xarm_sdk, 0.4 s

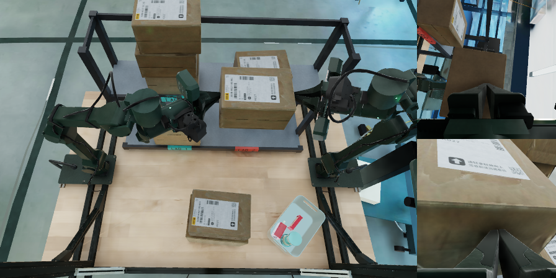R 30 -179 519, 36 87 -33, 92 -27 29, 0. L 30 13 513, 50 -86 -4, 15 4 99, 0. Camera -331 45 1028, 43 -2 -90, 0 -100 3
right.set_servo_cartesian([29.5, -178.7, 518.5, 138.7, -64.0, 112.0])
right.set_gripper_position(0)
left.set_servo_cartesian([30.3, 13.4, 512.9, 92.3, 8.5, 30.5])
left.set_gripper_position(0)

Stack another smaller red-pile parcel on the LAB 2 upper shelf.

right.set_servo_cartesian([52.6, -182.4, 512.2, 139.9, -63.1, 110.2])
left.set_servo_cartesian([53.1, 2.2, 506.6, 92.3, 8.5, 31.5])
